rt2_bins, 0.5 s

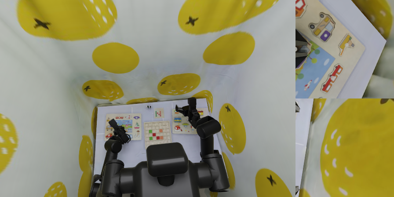R 456 -213 220, 80 15 -58, 17 -99 -3, 107. L 348 308 32, 47 33 -82, 57 -82 -1, 12. Camera 51 57 1249, 41 -1 -91, -7 -100 -2

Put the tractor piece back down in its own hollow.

0 128 128 128 128 128 128 0 128 129 138 128 129 128 255
